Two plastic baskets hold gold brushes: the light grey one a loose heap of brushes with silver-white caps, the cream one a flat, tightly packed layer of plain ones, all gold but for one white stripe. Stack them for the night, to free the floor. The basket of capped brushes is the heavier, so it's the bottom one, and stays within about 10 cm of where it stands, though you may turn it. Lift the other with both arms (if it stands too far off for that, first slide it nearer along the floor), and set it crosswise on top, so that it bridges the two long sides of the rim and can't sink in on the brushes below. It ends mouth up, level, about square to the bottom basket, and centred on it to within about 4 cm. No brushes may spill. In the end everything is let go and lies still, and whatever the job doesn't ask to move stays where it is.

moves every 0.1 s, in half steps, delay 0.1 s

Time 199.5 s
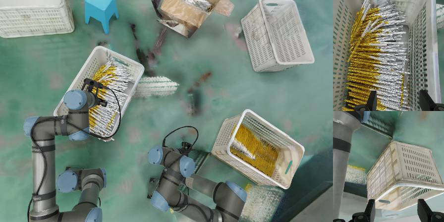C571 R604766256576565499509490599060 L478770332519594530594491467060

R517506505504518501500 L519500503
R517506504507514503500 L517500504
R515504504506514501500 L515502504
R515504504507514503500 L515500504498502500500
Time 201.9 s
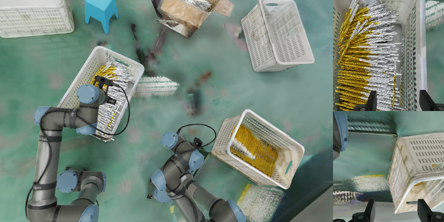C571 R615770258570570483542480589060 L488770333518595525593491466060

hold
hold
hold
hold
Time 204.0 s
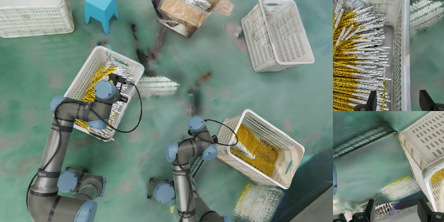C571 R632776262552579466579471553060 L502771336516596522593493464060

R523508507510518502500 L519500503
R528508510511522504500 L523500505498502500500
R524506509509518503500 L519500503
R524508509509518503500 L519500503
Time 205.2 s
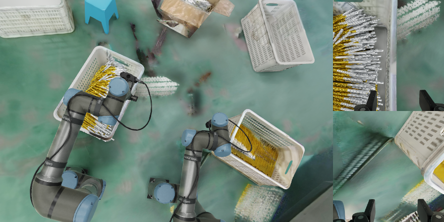C571 R646781266534588466594470516060 L513771338514597520593494463060

R526508510511516504500 L521502505500500502500
R530510510511518504500 L523500505
R528510510511518504500 L521500505
R528510510511518504500 L521500505500500502500
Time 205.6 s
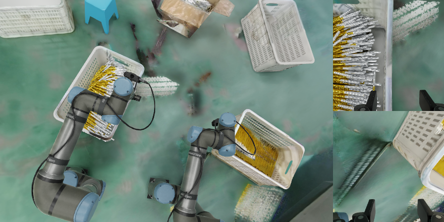C571 R651783268528590468596472504060 L517771339513597520593495463060

R528510510511518504500 L521502505
R528510510511518504500 L521500505
R528510512511518504500 L521500503498500502500
R530510512513518504500 L521500503
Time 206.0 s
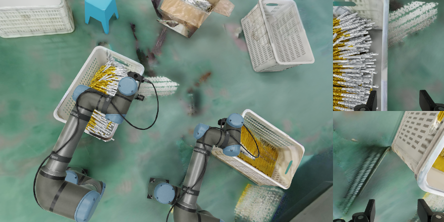C571 R656785270522593471596474491060 L521771340512597520593496463060

R530510510513518504500 L521502503
R530510510511516504500 L521502503
R528508510511516504500 L521500505
R520506509509512503500 L515500504
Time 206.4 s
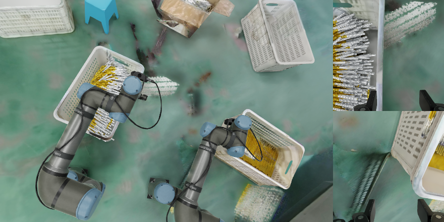C571 R661787271517596476595478479060 L525772340512597520593496463060

R519506507509512503500 L515500504500500502500
R524508509509512505500 L517500504
R530510510511514504500 L521500503
R530510512511516504500 L521502503500500502500
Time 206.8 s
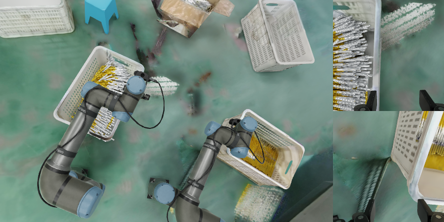C571 R665788273512597480594482470060 L528772341511597520593497463060

R522506509509512503500 L516502502
R522506509509512505500 L515502504
R521508507509510505500 L515500504
R526510508511512504500 L517500504
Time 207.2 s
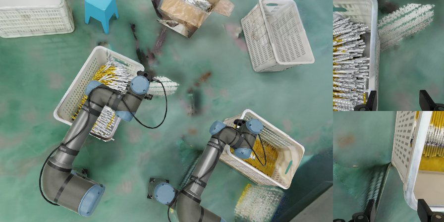C571 R670790274508598485591486462060 L531772342510597520593498463060

R522508509509510503500 L516500502500500502500
R520506509509510503500 L512500502
R517506507507508503500 L512502502
R513504504506506501500 L508502501
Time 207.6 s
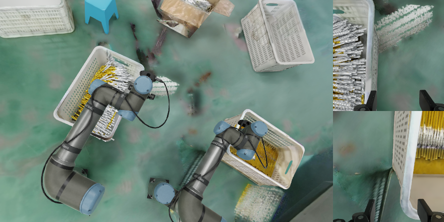C571 R674792275505599490589491455060 L534772342509597520593499463060

R513502504504506501500 L508502501
R511504504504506501500 L508498501
R513504506504506501500 L509500503
R511504506504504501500 L508500501502500502500
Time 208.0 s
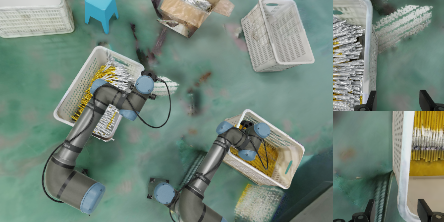C571 R676792276504600492587493451060 L535772342509597520593499463060

R511504504504504501500 L506500501
R511502504504504501500 L506500501
R509502503504504501500 L506502501
R509504503 L506500501
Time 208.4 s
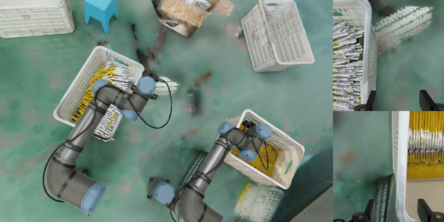C571 R678793277503600495586495449060 L537772342509597521593500463060

R507502503504504501500 L506500501
R507502503 L504500501
R507502503
R505502503502502502500 L502500502
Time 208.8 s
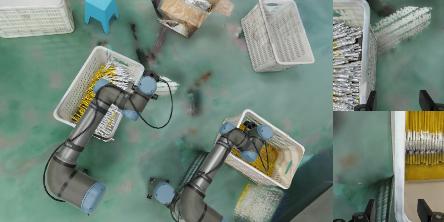C571 R679793277502600496585496447060 L538772343509597521593500463060

R505502503 L502500502
R505500503 L504500501
R507502503502502500500 L504500501
R507502503 L504500501
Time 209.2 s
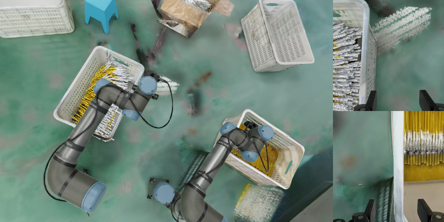C571 R680794277501600497584498446060 L538772343509597521593500463060

R507502503502502500500
R504502501502502502500 L502500500
R504502501 L504500499
R505500503502504502500 L504500499
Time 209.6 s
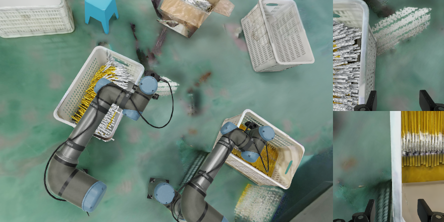C571 R681794277501600498584498445060 L539772343509597521593500463060

R505500503
R503500504
hold
hold
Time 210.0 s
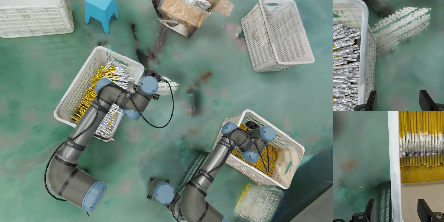C571 R681794278500600499583499444060 L539772343509597521593500463060

hold
R507508507
R512518512
R517524516
R514524514
R514526514
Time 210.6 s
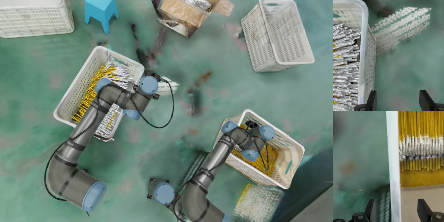C571 R683797280500600499583499444060 L539772343509597521593500463060

R514524514
R514524514
R509516509
R505516503
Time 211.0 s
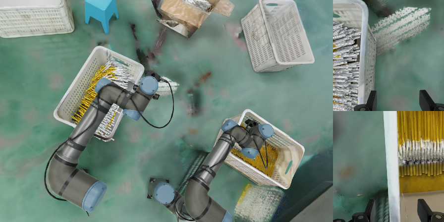C571 R686802282500600499583499444060 L539772343509597521593500463060

R502518500
R500522500
R500520500
R500518498
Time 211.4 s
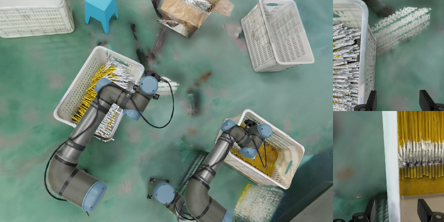C571 R686805283500600499583499444060 L539772343509597521593500463060

R500516500
R500514500
R500514500
R500512500
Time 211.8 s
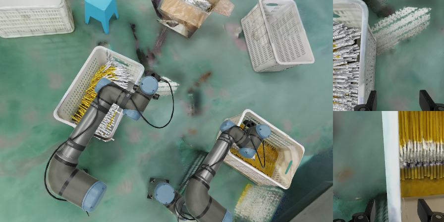C571 R686808283500600499583499444060 L539772343509597521593500463060

R500512500
R500510500
R500510498
R500508500
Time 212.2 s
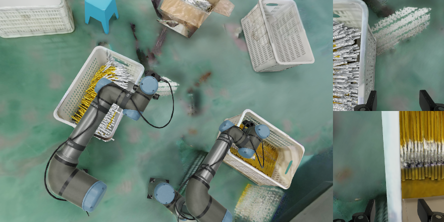C571 R686809283500600499583499444060 L539772343509597521593500463060

R500508500
R500506500
R500506498
R500506500
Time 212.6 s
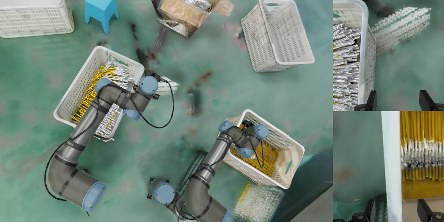C571 R686811283500600499583499444060 L539772343509597521593500463060

R500506500
R500506500
R500506498
R500508500
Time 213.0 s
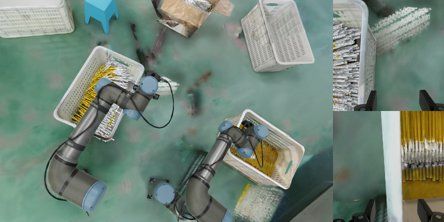C571 R686812283500600499583499444060 L539772343509597521593500463060

R500508500
R500506500
R500506498
R500504500
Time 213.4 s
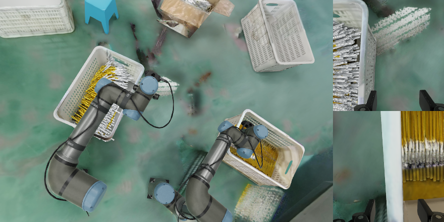C571 R686813283500600499583499444060 L539772343509597521593500463060

hold
hold
hold
hold
R500500500500500500460
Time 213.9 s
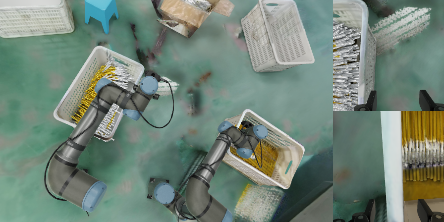C571 R686813283500600499583499444060 L539772343509597521593500463060

R500500500500500500460
R500500500500500500460
R500500500500500500460
R500500500500500500476
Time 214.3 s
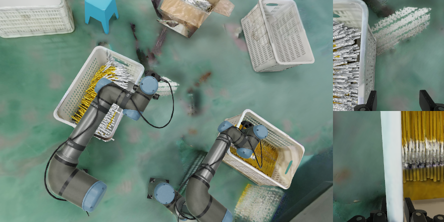C571 R686813283501600499583499444021 L539772343509597521593500463060

R494500503500498502485
R498498500500498500488
R498498500502500500488
R498498500502500500488
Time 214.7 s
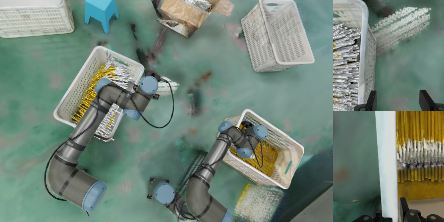C571 R687813282501600499583499444013 L539772343509597521593500463060

hold
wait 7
R504494497
R507490495500500502490
R509486493503500504490
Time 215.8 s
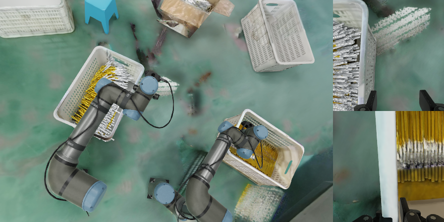C571 R687813282500600499583499444013 L539772343509597521593500463060

R509484495
R509484495
R509484495502500500490
R509484495
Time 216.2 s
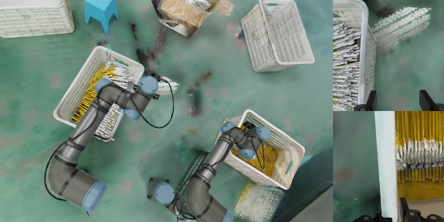C571 R688811281498600500583501444013 L539772343509597521593500463060

R510484497502500502490
R510484497
R512484496502500502490
R506488497
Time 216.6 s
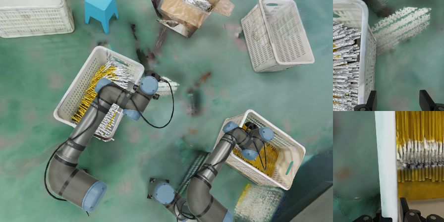C571 R689809281497600501583503444013 L539772343509597521593500463060

R502490498
R494494499
R490494500
R486492502
